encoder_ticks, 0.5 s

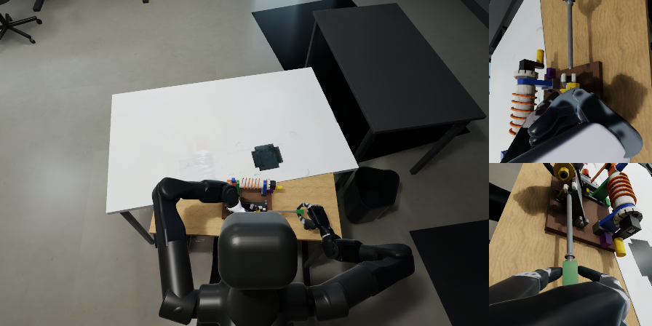R joints -39 -63 89 -23 15 12 -59, 391 -216 83, 34 75 -56, 87 -2 49, 16, tips -22 108 163, -23 145 179, -27 98 112, -47 103 114, -64 103 107. L joints -95 30 -109 0 131 0 50, 380 -33 97, 60 -50 -62, -71 2 -70, 34, tips 48 107 158, 50 165 163, 42 111 103, 62 113 95, 77 117 89. Camera -90 27 1272, 52 -1 -85, -1 -100 0
1603,1327,3058,1790,2220,2183,1380,16,-22,108,163,-23,145,179,-27,98,112,-47,103,114,-64,103,107,972,2386,808,2048,3533,2053,2617,34,48,107,158,50,165,163,42,111,103,62,113,95,77,117,89

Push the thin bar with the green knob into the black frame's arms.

1665,1333,2964,1789,2182,2205,1435,0,-22,108,163,-23,145,179,-27,98,112,-47,103,114,-64,103,107,972,2386,808,2048,3533,2053,2617,0,48,107,158,50,165,163,42,111,103,62,113,95,77,117,89
